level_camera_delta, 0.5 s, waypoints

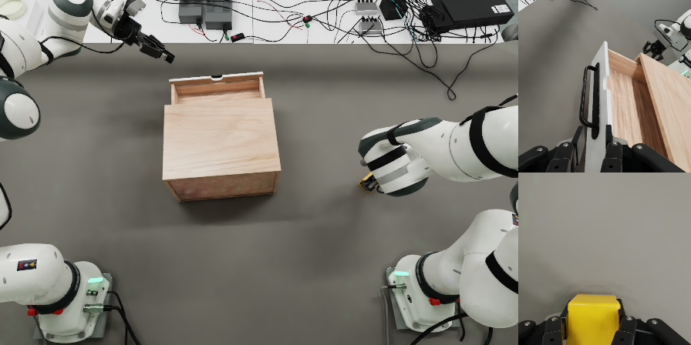R 406 998 404, -15 97 19, 74 -2 67, 48. L -280 790 751, 81 54 -25, 8 -52 -85, 27. Camera 1031, 2 92 39, 100 -2 0

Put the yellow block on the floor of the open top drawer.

R496498491500499504460 L503501503500499498499
